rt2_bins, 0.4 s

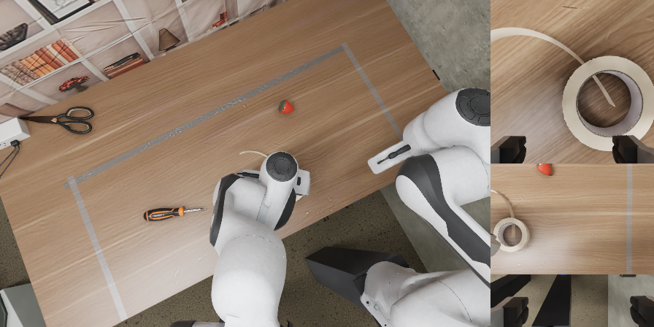R 327 -346 323, -2 0 -100, -1 -100 0, 78. L 419 -77 85, -1 0 -100, -60 -80 1, 65. Camera 324 65 1110, 18 -10 -98, -46 -89 0

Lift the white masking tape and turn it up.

0 128 128 128 128 128 128 0 134 123 114 128 128 128 44
